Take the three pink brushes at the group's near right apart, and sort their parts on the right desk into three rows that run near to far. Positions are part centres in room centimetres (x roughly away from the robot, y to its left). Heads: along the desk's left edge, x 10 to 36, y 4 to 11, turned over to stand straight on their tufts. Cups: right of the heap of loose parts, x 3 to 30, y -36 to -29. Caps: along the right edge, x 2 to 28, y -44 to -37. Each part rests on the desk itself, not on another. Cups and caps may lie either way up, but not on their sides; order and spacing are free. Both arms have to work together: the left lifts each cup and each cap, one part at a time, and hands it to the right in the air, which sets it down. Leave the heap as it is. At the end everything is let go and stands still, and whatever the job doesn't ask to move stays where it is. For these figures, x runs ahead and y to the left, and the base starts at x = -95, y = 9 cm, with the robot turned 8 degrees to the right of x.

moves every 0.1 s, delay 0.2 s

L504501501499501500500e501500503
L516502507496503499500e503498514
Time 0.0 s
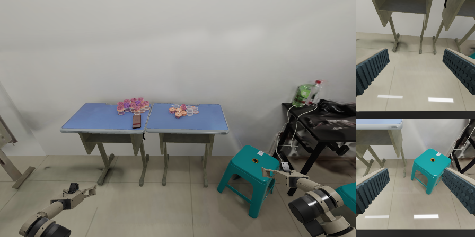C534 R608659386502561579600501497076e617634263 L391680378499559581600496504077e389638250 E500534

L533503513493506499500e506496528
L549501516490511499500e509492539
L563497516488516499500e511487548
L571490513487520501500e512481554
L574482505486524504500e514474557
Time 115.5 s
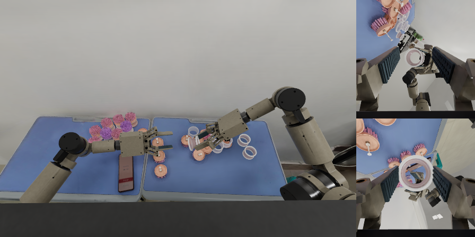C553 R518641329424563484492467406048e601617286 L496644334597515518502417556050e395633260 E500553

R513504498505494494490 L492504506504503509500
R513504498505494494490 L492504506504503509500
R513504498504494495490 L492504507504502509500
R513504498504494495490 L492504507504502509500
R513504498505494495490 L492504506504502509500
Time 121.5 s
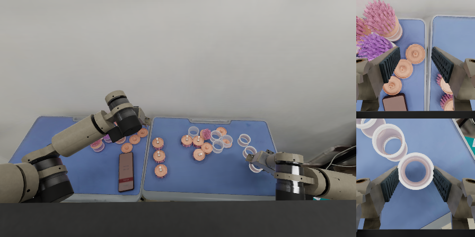C553 R584672319520593531583501445048e626620276 L457662364500593536600500499049e411608295 E500553

R500503499
R500503500500499500490
R500502500
R501502500
R501503500501500499490e496505493
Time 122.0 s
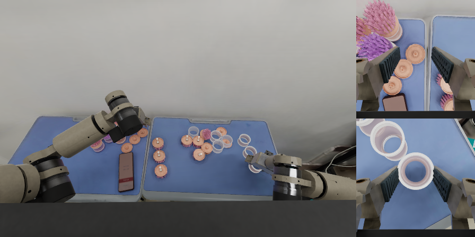C553 R584673319520593532584501445048e625621274 L457662364500593536600500499049e412609294 E500553

R500503500e495506492
R499503499
hold
hold
hold
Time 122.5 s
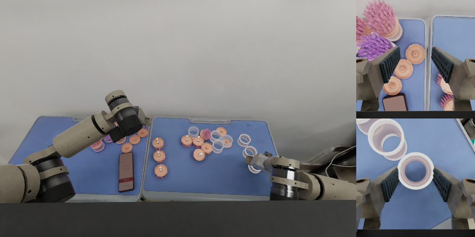C553 R584674319521592533584501445048e624623272 L457662364500593536600500499049e412609294 E500553

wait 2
R500500499500499500516 L500505500500500500473
R500500499500499500516 L500511500500500500473
R500500500500500500514 L500514500499500500482
L500514500
L499513500
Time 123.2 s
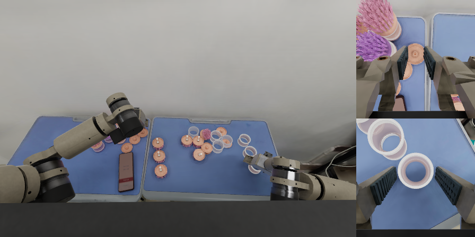C553 R584674319521592533584500446061e624623272 L457665364500593536600500499023e412609294 E500553

R500495500 L499513499
R500490499e493503498 L500513499
R499488499499501501500e491504497 L500514500
R499490498 L499513500
R499490499 L499509500
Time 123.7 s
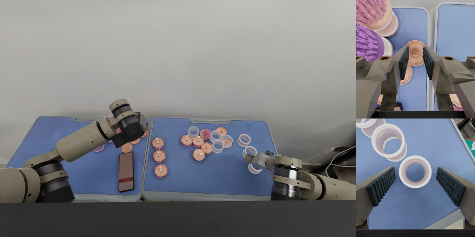C553 R584671319521592533584500446063e623623272 L457672364500593536600500499022e412611292 E500553

R499490500 L500506500
R498490500500501501509 L500503500500500500478
R497489499500502502509 L500501500500500500478
R494489500499503503507 L500500500500500500488e503503496
R492490500498503503500 L500500500500500500492e503503496
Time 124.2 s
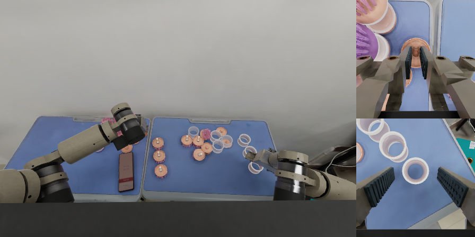C553 R583666318520593532583501444067e620623273 L457676364500593536600500499011e411612291 E500553

R491489500498504503500e484501504 L501501499500500499492
R494493501499503502500e488502501 L500500500500500500492
R493497501499502503500 L500494500
R491497500498503503500 L500488500
R489497501498504504500 L501486500501501499492
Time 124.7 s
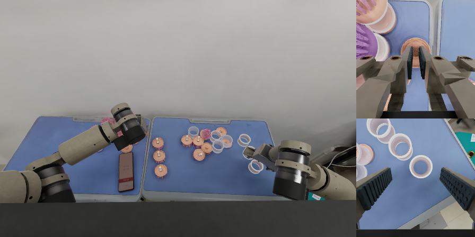C553 R579661318516595528580504440071e613623275 L456675364500593536600501499009e412612291 E500553

R489496501498504504500 L500486500
R489496501498504504500 L499487500
R490497501499504504500 L500487501
R490497501498504503500 L502487500500502500492
R489497501498504503500 L504487498500504500492
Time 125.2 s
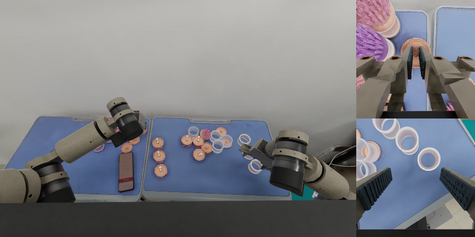C553 R574659319512596524575507434071e609623277 L456669364501593536600500498009e412612292 E500553

R488497501498505504500 L504487498500504499492
R488498501498505504500 L503487498501503499492
R490498501498504504500e499495507 L502488499501502500492
R490497501498503504500e500495508 L506491496501505500492
R490497502498504503500 L510493494501508499492
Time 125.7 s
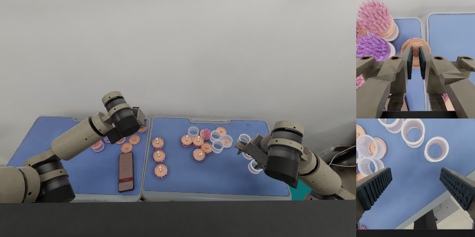C553 R568658319507598519569509428071e604622278 L458662363504593537600499493009e411610293 E500553

R489497501498504504500 L510494493501508499492
R490497501498504504500 L509494493501507499492
R490498501498504503500 L510497492501508499492
R489498501498504503500e500495507 L511499492501509499491
R488497501498504504500e502494508 L511499492501509498491
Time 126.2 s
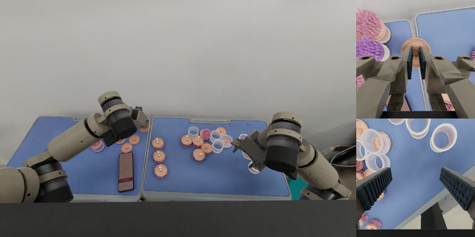C553 R563657320502599515563510423071e602620281 L463658360510592538598498479010e411611292 E500553

R490497502499504504500 L510499492501508498491
R490497501498504504500 L510499492501508499491e503506493
R489498501498504504500 L511499492501509499491e505506492
R489498501498505504500 L512499491501509499491
R490497501498504503500 L511499492501508499491
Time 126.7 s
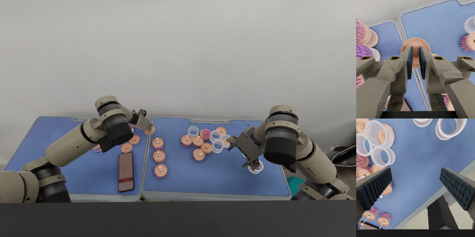C553 R557655320496599511556512418071e600618284 L469657356519591537593496463010e410613291 E500553

R489497501498504503500e501495507 L511499492501508499491
R489497501498504504500e502495507 L511499492501509499491
R490497502498504504500 L511499492501509498491e503506493
R490498501498504503500 L510499492501508498491e505506492
R490498501498504503500 L511499491501508499491
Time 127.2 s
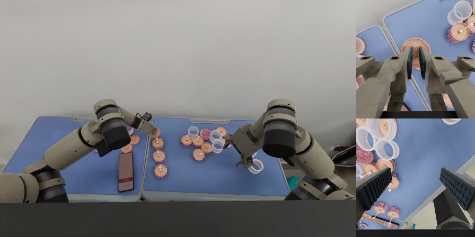C553 R551654321489599508549512413071e599616285 L475656351527590535585495448010e409615289 E500553

R489497501498504504500 L511499491501508499491
R489497501498504504500 L511499491501509499491
R489498501498504504500e501497504 L511499492501509499491
R489498501498504504500e502496505 L511498493501508499491e504504495
R490497501498504503500 L511498492501508499491e505504493
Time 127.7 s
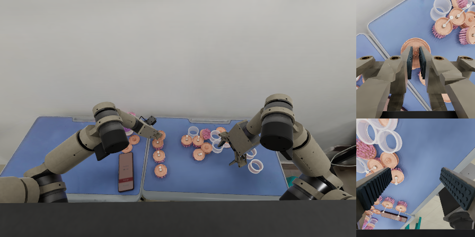C553 R545652321483598505541512410071e596616286 L481656347534588532576494435010e410617287 E500553

R489497501498504503500 L512499491501508498491
R490497501498504504500 L510499492501508498491
R490497501498504504500 L510499492501509499491
R489498501498504504500 L511499492502509499491
R488498501498504504500 L511499492502508499491e505502496
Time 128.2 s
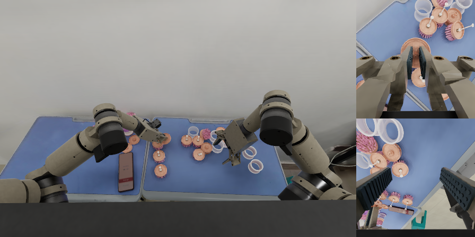C553 R539651322477597503533511406071e595615287 L487655343542587528564494424010e411618286 E500553

R489498501498504503500e501497504 L510499492501508499491e506502496
R490497501498504503500e503497504 L511498491501508498491
R491497501498504503500 L511498491501509499491
R489497501498505504500 L511499491501509499491
R489498501498504504500 L510499493501508499491
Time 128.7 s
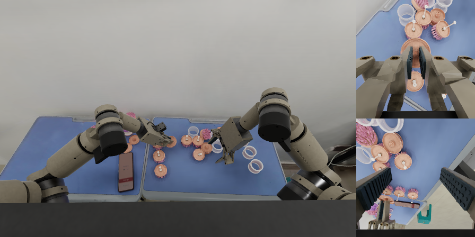C553 R533650323470596501526509404071e594614288 L493654338548585523551495414010e412618285 E500553

R490498501498504504500 L510499492501508499491
R489497501498504504500 L511498492501509499491e506500498
R489497500498504503500e503497504 L511499492501509499491e507500498
R490498500498504503500e505497504 L511499492501508498491
R491498502498504503500 L510498492501508498491
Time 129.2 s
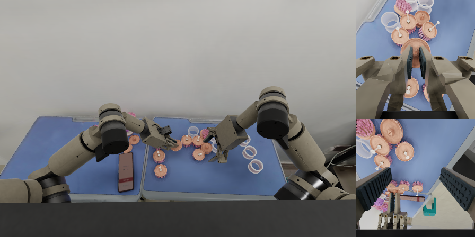C553 R527648323463593500517507402071e592614287 L499653334553583516536496407010e413617286 E500553

R490497501498504504500 L510498492501508499491
R491496501498503503500 L509498493501507499491
R492497501498503503500 L509498494501506499491
R493498501499503503500 L508499495501506499491
R493496500499503502500e505497504 L508496494501507499491
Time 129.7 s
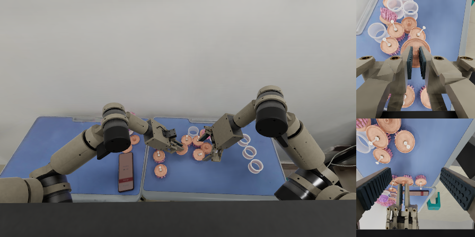C553 R522646324458591500510504401071e592613288 L505652330557582510522497402010e414616287 E500553

R491493500498504503500e505495506 L509493493501508499491
R492493502498504503500 L509492493501508499491
R492493501498503503500 L508492494501507499491
R493493501498503503500 L508492495501507499491
R492493501498503503500 L508491495501508499491
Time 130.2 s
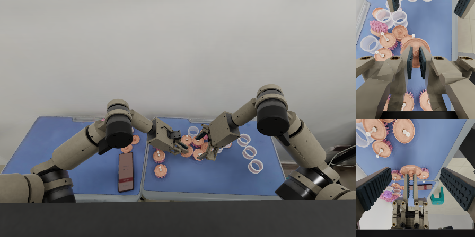C553 R518644324453588500504502400071e593612289 L509650326559581503508498400010e416613289 E500553

R495496500 L505494497501504499491
Re505499502 L501498500
Re506499502
hold
hold
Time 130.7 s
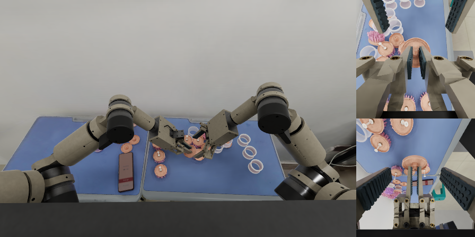C553 R516641324450587499501499400071e592612290 L512647324560580500500500400010e417611291 E500553

hold
R497505501
R494510501
R494512500
R494512500500501500500
R493512500
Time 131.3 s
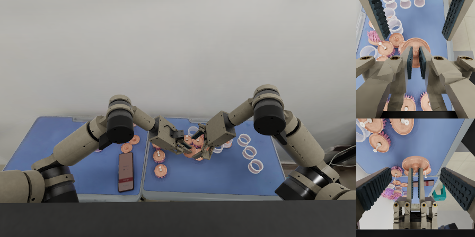C553 R514644325450587500500500400071e593612289 L512647324560580500500500400010e417611291 E500553

R495509500e506500501
R497507500e507498503
R498507501
R498504500500500500466
R500501500500500500466
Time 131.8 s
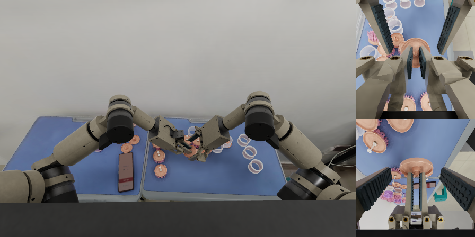C553 R511649325450587500499500400071e593613289 L512647324560580500500500400010e417611291 E500553

R500500500500500500473
R500500500500500500488
R500500500500500500488
R500501500500500500488
L500500500500500500514
L500500500500500500514
L500500499500500500511
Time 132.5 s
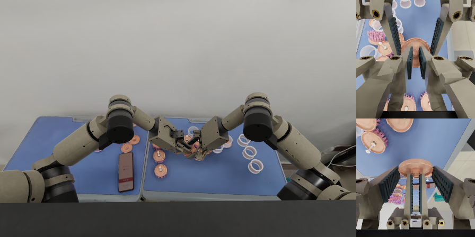C553 R511650325450587500499500400050e593613288 L512647325560580500500500400010e417611291 E500553

hold
hold
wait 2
R503495500 L498496500
R507490501 L496492501
R510494503500501501490 L494493502500499501500
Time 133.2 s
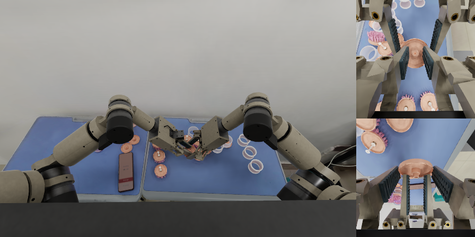C553 R511649325450587500499500400050e594613288 L512646324560580500500500400021e417611291 E500553

R512499504500502501490 L492495502500498501500
R513500504500502501490 L492496502500497500500
R512500504500502501490 L492497502
R512501504500502501490 L491500502499497501527
R513503504500502501490 L490502503499495501527
